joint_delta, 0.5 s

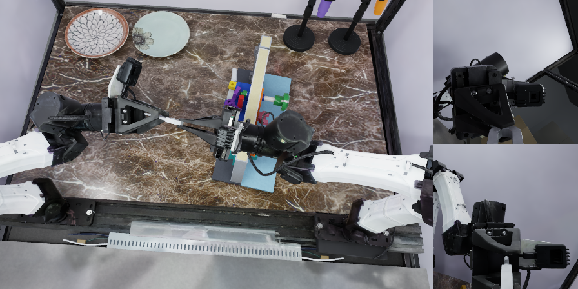R joints 73 83 50 48 -18 -27, 114 39 373, 4 96 26, 85 -17 49, 8. L joints -47 63 32 55 44 -81, 129 91 370, -7 -95 31, -43 31 85, 36. Camera -156 -26 926, 39 1 -92, 6 -100 2

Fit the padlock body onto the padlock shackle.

R501496499503504501492 L619437422587617408499
